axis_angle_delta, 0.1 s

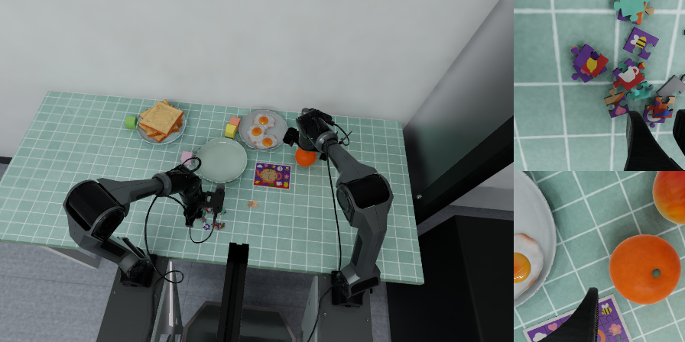R 404 -168 101, 23 -10 -97, -40 -92 0, 99. L 181 165 29, 0 1 -100, -100 2 0, 27. Camera -153 -37 979, 46 3 -89, 9 -100 2

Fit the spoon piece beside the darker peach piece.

right position: 0.0 0.0 0.0; gripper: 10.0
left position: -0.3 0.0 -0.5; rotation: 0.79 0.38 -0.48 0.4; gripper: 2.8
